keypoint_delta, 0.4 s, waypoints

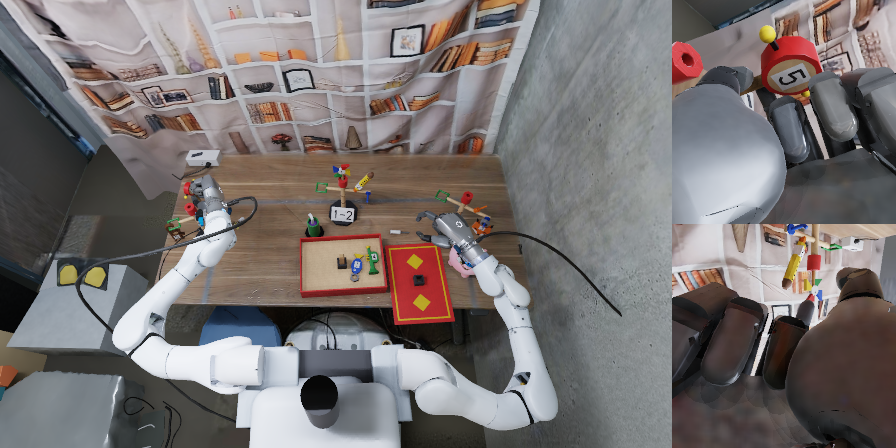R 245 1089 572, -65 65 39, 0 52 -86, 32, tips -38 -144 234, -36 -183 233, -9 -140 134, 11 -142 126, 27 -153 114. L -515 1086 706, -91 36 23, 15 -24 96, 8, tips -34 159 223, -36 175 224, -13 148 138, 9 151 137, 24 157 120. Camera 1416, -2 88 47, 100 2 0

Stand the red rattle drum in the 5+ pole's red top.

R500500500500498504500502496t500499500i500500500 L461522502485479472490475487i500500500
